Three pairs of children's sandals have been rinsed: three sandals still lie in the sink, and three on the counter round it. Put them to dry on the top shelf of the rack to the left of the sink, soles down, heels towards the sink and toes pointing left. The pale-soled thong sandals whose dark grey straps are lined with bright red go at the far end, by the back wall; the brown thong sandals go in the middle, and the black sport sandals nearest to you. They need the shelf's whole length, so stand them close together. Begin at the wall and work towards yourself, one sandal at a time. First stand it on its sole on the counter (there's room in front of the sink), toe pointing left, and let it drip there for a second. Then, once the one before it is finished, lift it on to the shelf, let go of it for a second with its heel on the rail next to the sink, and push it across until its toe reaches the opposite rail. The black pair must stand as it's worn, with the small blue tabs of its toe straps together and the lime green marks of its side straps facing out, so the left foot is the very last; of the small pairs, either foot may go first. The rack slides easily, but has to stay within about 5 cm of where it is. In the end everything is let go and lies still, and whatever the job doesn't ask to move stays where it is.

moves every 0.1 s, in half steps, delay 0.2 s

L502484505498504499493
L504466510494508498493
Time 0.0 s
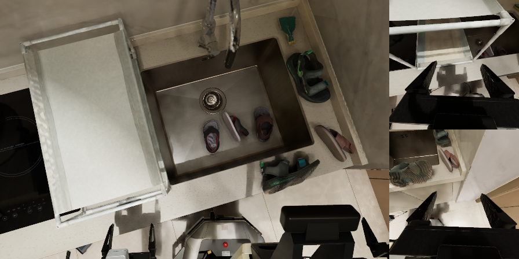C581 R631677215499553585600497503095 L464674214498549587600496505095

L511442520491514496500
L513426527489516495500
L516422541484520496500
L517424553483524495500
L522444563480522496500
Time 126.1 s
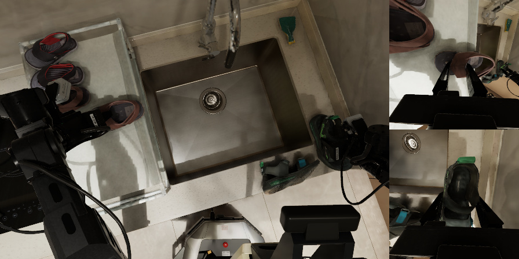C581 R612696273489586551596496528064 L451653282532582547589457514031

R501506503
L504496502
L502496501
L504496502
L502498501
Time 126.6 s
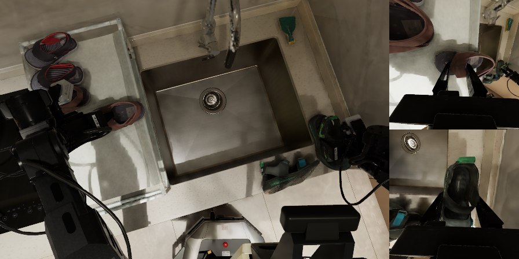C581 R612697274489585551596496528064 L451655282532582547589457514031

hold
hold
hold
R500500500500500500531 L500500500500500500540
R500500500500500500531 L500500500500500500540
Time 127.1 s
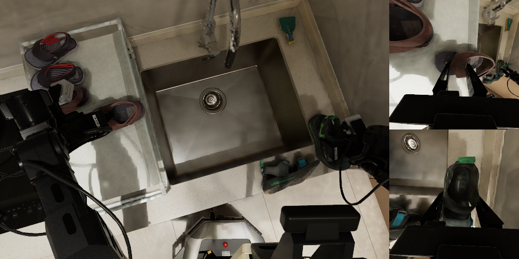C581 R612697274489585552596496528064 L452654282532582548589457513031

R500500500500500500525 L494488493500500500540
R500498500500500500506 L489476485498500499536
L482464482499500502522
L480462481501498503509
L483466489505496509500
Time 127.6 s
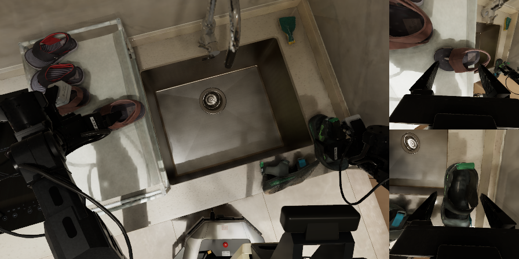C581 R612697274489585551596496528094 L451651280533582547589457512089

L489468495509496515500
L502472505513498521500
L513474512517498527500
L524480516522500526500
L528482516522502524500
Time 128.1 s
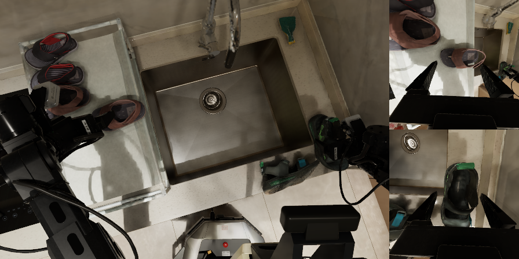C581 R612697274489585551596496528094 L448644279522582553593467513093

R500502500496500500500 L530488512522502524500
R500502500492500499500 L529492514525500523500
R500498504488502497500 L531496513526498521500
R499500502483502495500 L531498513525498519500
R499500502481502494500 L530502510525500519500
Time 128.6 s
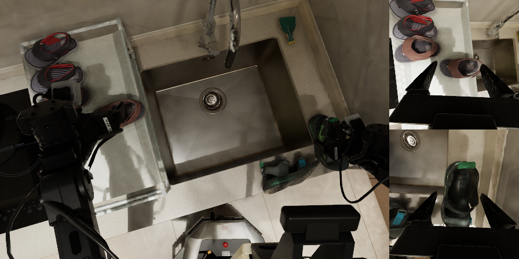C581 R612697273489587548596496528094 L452642285501572569599488511093

R498500499479500494500 L529504510525498519500
R498498499476500495500 L527508507524498516500
R497498501476500495500 L529508508524498516500
R497500503477502493500 L526512504521496517500
R497502501477502493500 L526514504517496516500
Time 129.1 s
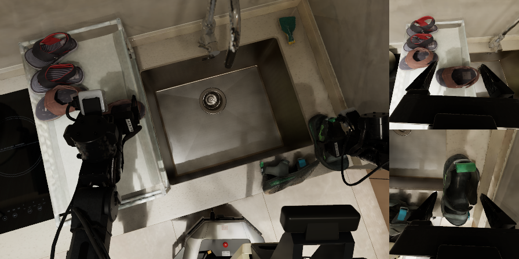C581 R613697272494595531596497528094 L457642289486554583599502515093

R495502502486500497500 L519512501510500508500
R497504503488500497500 L516512502508500507500
R498504499484500496500 L512510503511496511500
R497506501484500496500 L516514502509496510500
R498508499483500495500 L516518502507496509500
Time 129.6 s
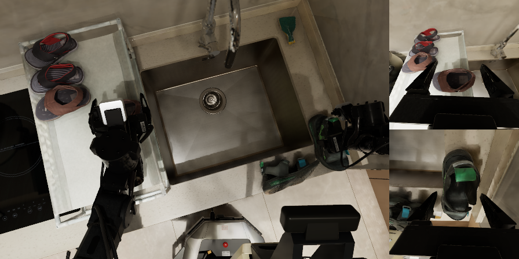C581 R613697272499599516596497528094 L461642290477538589597511521093

R496506498481500494500 L518516503509496510500
R496506500483500495500 L518518503507496509500
R496506500490500498500 L512518503
R497504501 L506514502
L502508501
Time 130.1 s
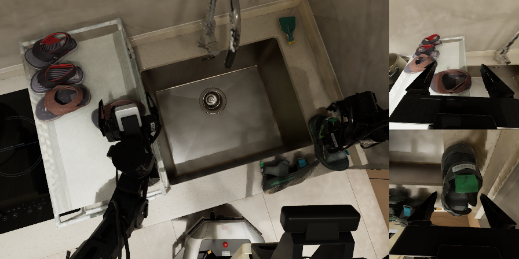C581 R613698272503600502596497528094 L464643290470528591595516527093

L502506501
L502506501
L500504500
hold
hold
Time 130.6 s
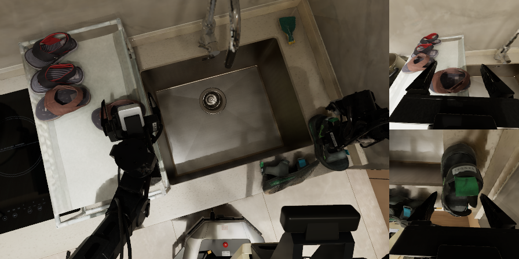C581 R613698272503600501596497528094 L465644290470528591595516526093

hold
R498500499500500500460
R500500500500500500460
R500500500500500500460
R503500499500500500460 L500498500
R503500499500500500460
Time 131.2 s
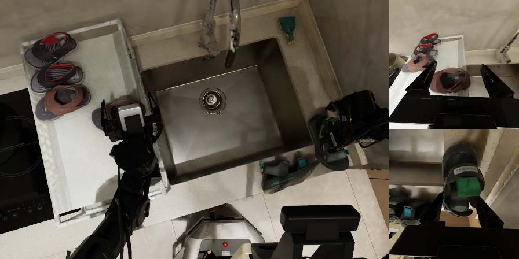C581 R613698272503600501596497528065 L465645290470528591595516526093

R503500499500500500460
R502478501
R501456498
R496432505504506502490
R491416511507514505490
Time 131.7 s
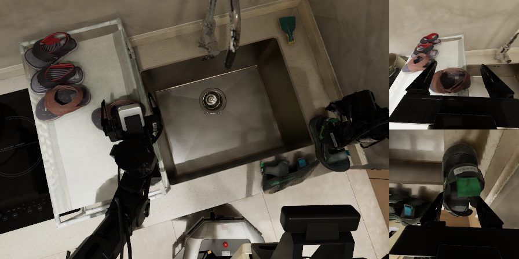C581 R613697271503600499596497528064 L465645290470528591595517526093

R488422513507512505490
R476430505506518507490
R461436495503524510490
R466450495503518508490
R455460493501520509490
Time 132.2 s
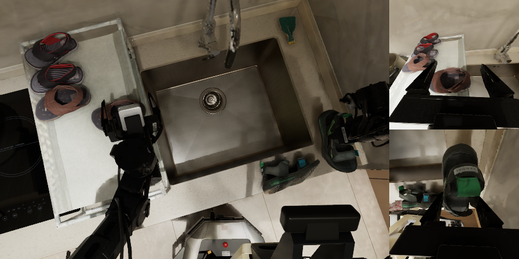C581 R610681271500600500599500514064 L465645290470529591595517526093

R441466487498526510490
R448476490499516508490
R446484489499518508490
R436488487497526507490
R441490487497518507490
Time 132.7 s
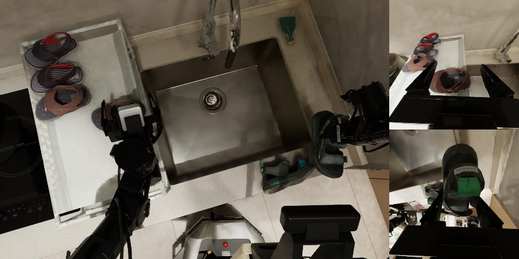C581 R599673269493600499599507493064 L465645290470529591595517526093

R441496487498518506490
R435500484498524506490
R437498485497518507490
R437502485497518507490
R431504485497524507490
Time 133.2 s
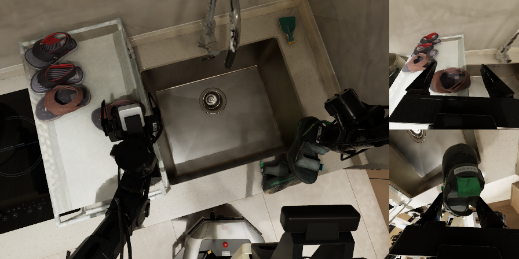C581 R584672265488599498595511470064 L465645290470529591595517526093

R435504484497520507490
R435504484498520506490
R432508481498524506490
R434506482497520507490
R437508479497520507490
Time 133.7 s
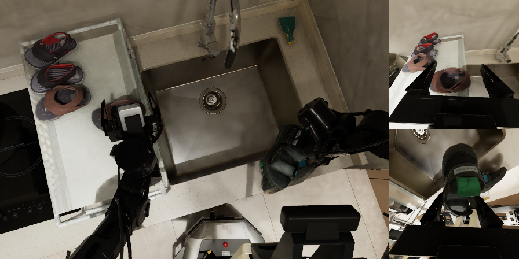C581 R569673261484599497585513449064 L465645290470529591595517526093

R434510477496524505490
R440508478496520505490
R439512475496520505490
R435516473496526505490
R444510477498520506490
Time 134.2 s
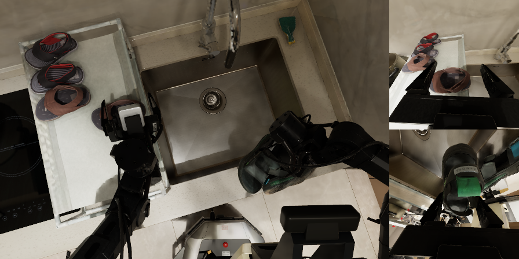C581 R554676255480598497572513432064 L465645290470529591595517526093

R447514472497522503490 L494514500
R445518466496530500490 L488530497
R456514469497518501490 L488528497
R461520464496518498490 L480526496
R464524457493532497490 L470518494
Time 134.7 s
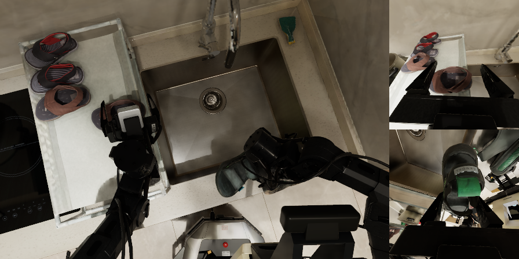C581 R542680249478597499553511416064 L464647290470528591595517526093

R465528443492530494490 L453512487
R479532442493526491490 L450506486
R490522461496514494490 L461498489
R497518475498508495490 L463502489
R502518486500510496490 L465506490
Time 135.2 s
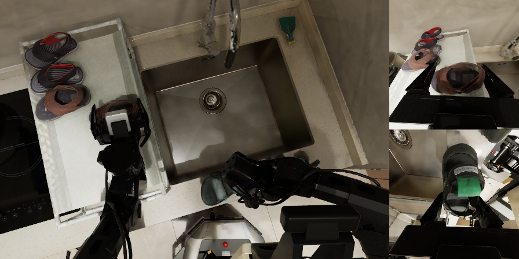C581 R535686238483599498531504405064 L456651289471529591595517525094

R501522483499506497490 L463508489
R501514487 L475504492
R500510496 L479504494
R497508501 L481502494
R499512502 L479504494
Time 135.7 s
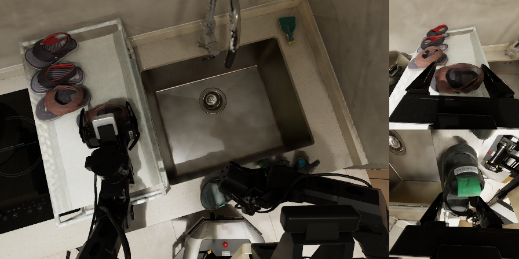C581 R535691234486599498526502403064 L450652287471529591595517525094

R501512503 L481502494
R502512505 L481504494
R502512505 L481504494
R500510504 L483504495
R501504503 L488502497
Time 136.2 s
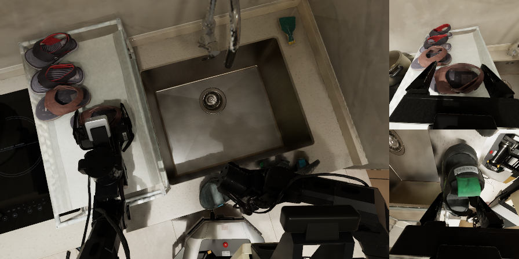C581 R535695234486599499526502403064 L447653286471529591595517525094

L494502498
hold
hold
hold
hold
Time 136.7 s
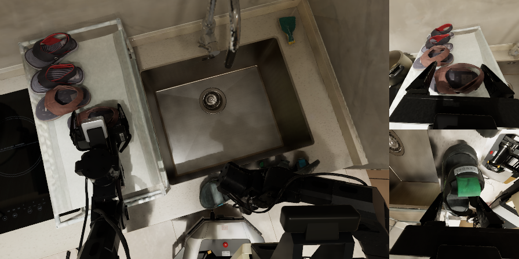C581 R535696234486599499526502403064 L445653286471529591595517525094

hold
hold
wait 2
R500500500500500500524
R501500498500500500524
R501500498500500500520
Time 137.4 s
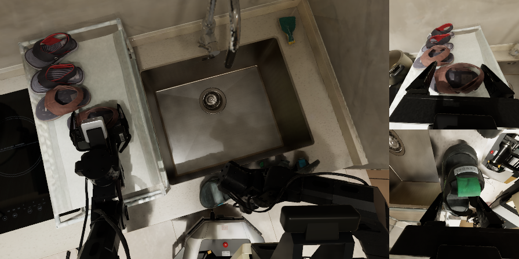C581 R535695234485599499525503403066 L445653286470529591595517525094

R500504496
R502480496
R504456495
R506442500
R508438506
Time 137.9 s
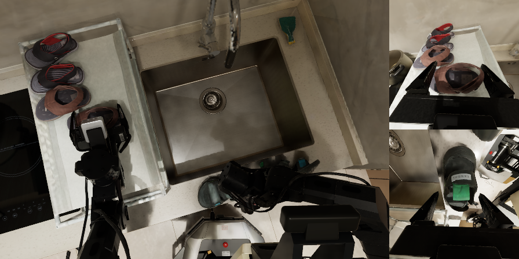C581 R536693234486599498526502403088 L445653286470529591595517525094

R531454519494498500500
R550468531488498502500
R544484531491500501500
R551490529494500500500
R560494522492496499500
